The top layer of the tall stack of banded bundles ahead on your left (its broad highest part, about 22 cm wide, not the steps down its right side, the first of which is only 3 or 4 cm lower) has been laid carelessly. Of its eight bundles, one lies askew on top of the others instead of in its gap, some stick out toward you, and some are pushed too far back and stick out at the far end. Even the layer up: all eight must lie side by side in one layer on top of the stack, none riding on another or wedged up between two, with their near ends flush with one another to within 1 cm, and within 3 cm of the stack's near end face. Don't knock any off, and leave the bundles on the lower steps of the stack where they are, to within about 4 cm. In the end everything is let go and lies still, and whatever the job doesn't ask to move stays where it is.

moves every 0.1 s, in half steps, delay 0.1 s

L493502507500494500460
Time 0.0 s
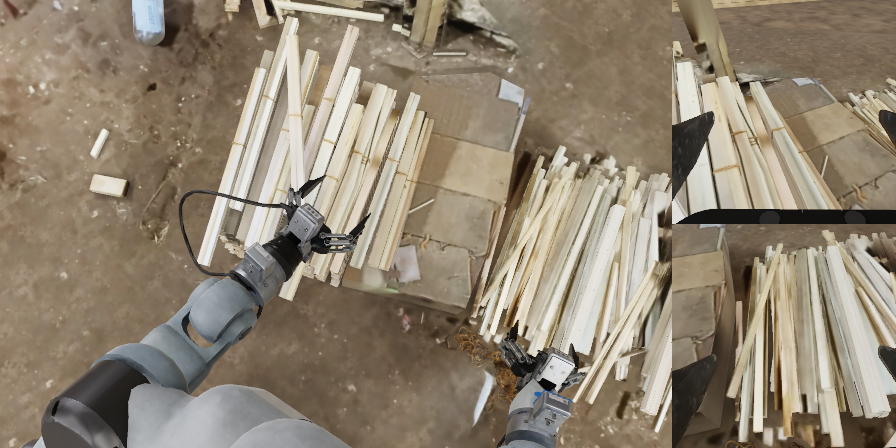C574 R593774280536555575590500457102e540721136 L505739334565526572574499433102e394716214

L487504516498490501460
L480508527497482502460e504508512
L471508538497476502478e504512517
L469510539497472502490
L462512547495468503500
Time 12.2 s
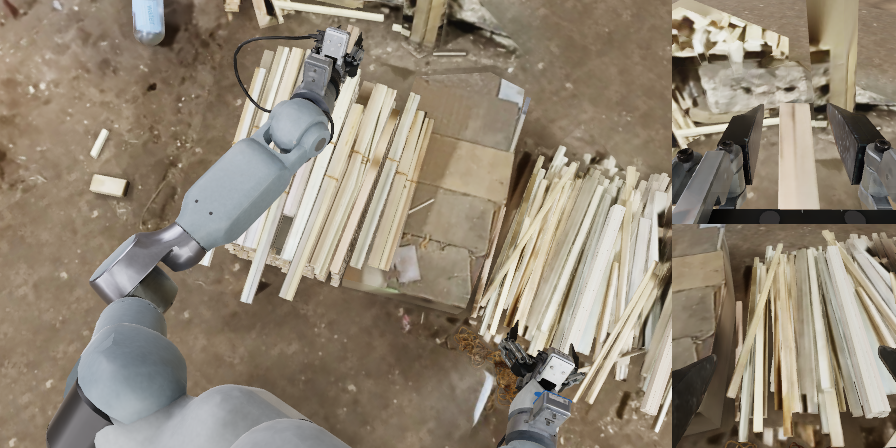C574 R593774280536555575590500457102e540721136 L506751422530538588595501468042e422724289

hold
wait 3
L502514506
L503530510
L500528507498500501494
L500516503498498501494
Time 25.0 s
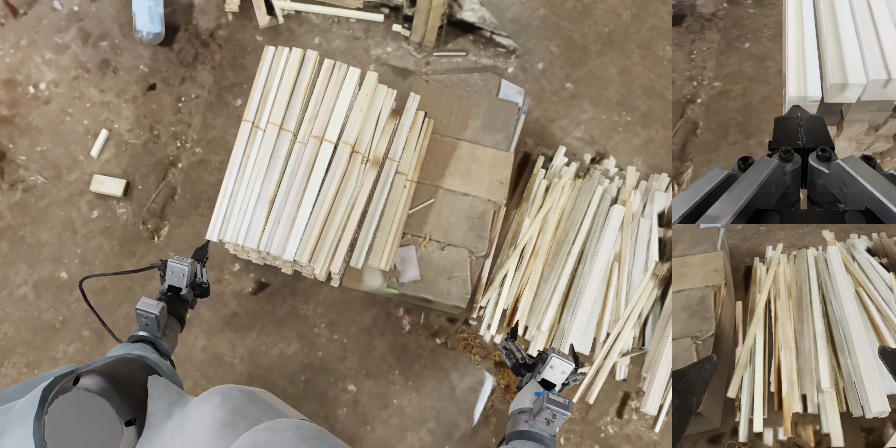C574 R593774280536555575590500457102e540721136 L437774322524549584596500473000e364676221

L505496507
L502498503
L502498503
L504498502
L504498502
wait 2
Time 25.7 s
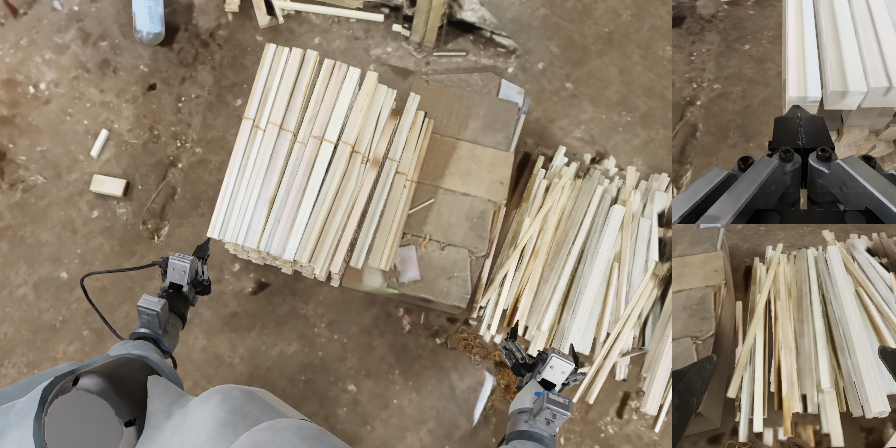C574 R593774280536555575590500457102e540721136 L438773323523549584596500473000e364676222

hold
L497498485
L492498471
L485484454498500501540
L483468446498500501540
L486448456500500500540
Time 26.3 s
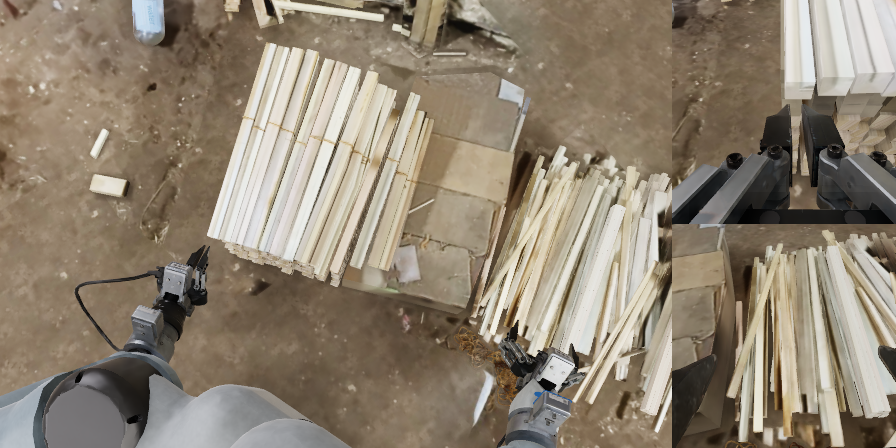C574 R593774280536555575590500457102e540721136 L437771317524548584596500472018e364671219

L490438468498498501540
L494446482500498500540
L499458488500500500540
L497480495500500500534
L497494500500500500521
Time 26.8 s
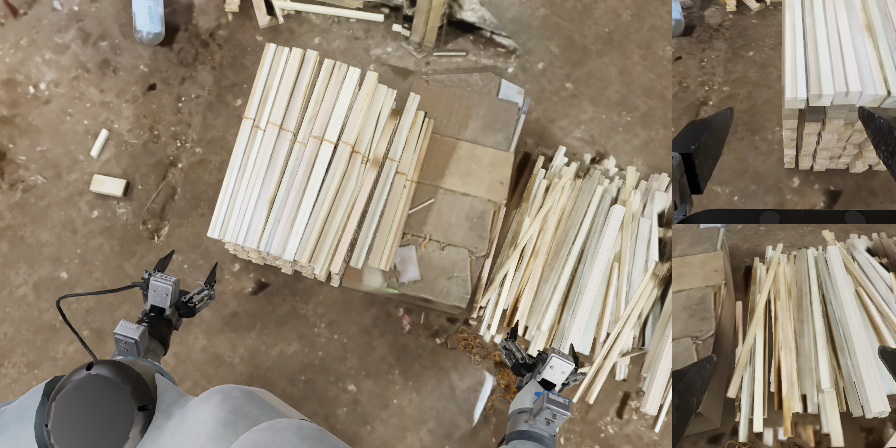C574 R593774280536555575590500457102e540721136 L435759311523549584596501473086e362658216

L497500500500500500510
hold
hold
hold
hold
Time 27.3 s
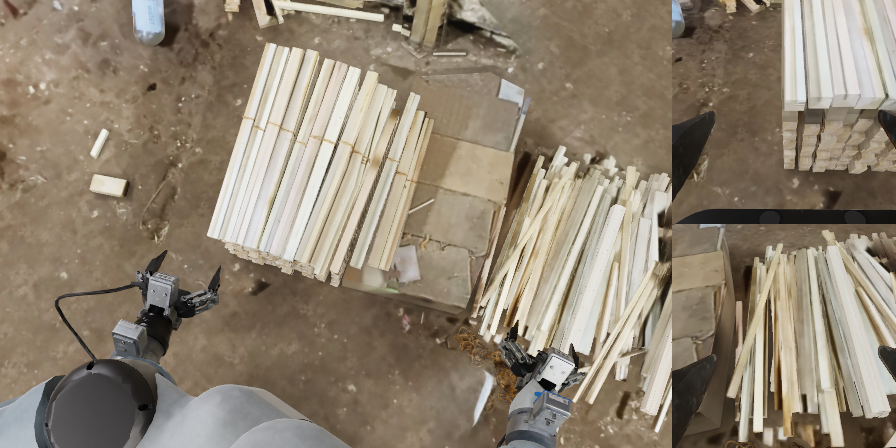C574 R593774280536555575590500457102e540721136 L435758311524548584596500473101e362657216

hold
hold
hold
hold
hold
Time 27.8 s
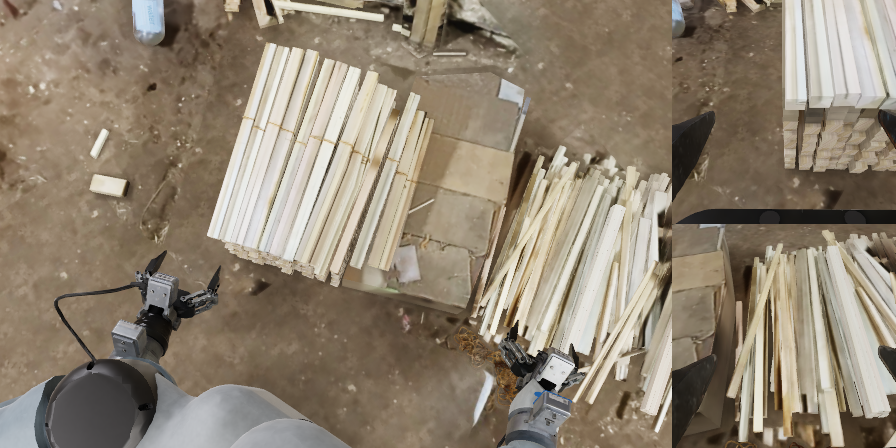C574 R593774280536555575590500457102e540721136 L435758311524549584596500473101e362657216

hold
hold
hold
hold
hold
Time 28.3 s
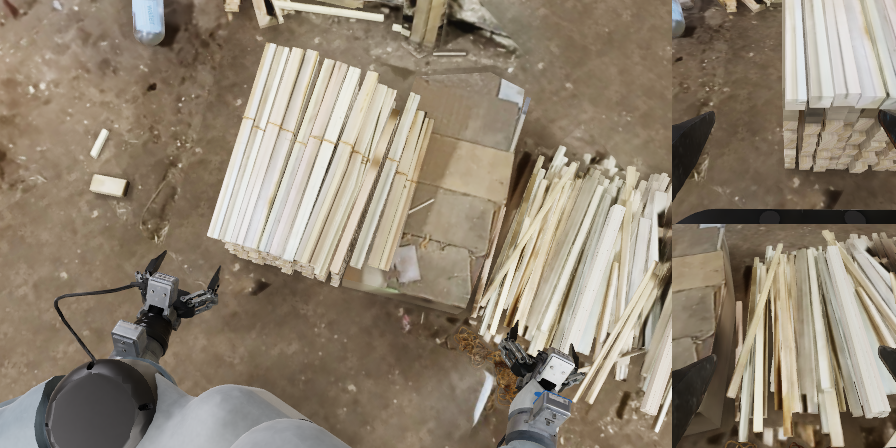C574 R593774280536555575590500457102e540721136 L435758311524549584596500473101e362657216

done
